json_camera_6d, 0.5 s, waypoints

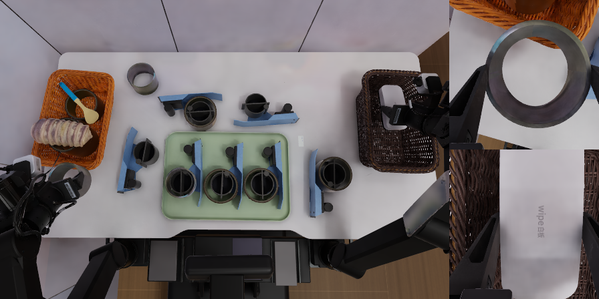R 470 -115 769, -5 -37 93, 100 0 6, 60. L -395 75 683, -16 -35 93, 95 -29 5, 81. Camera 847, -1 -20 -98
{"right": {"position": [0.470, -0.115, 0.769], "rotation": [0.022, -0.928, -0.372, 0.998, 0.000, 0.058], "gripper": 0.060}, "left": {"position": [-0.395, 0.075, 0.683], "rotation": [-0.253, -0.891, -0.376, 0.955, -0.292, 0.052], "gripper": 0.081}}

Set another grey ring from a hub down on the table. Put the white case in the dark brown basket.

{"right": {"position": [0.472, -0.105, 0.811], "rotation": [0.020, -0.924, -0.382, 0.999, 0.000, 0.054], "gripper": 0.019}, "left": {"position": [-0.448, 0.111, 0.685], "rotation": [-0.513, -0.755, -0.408, 0.793, -0.599, 0.112], "gripper": 0.040}}
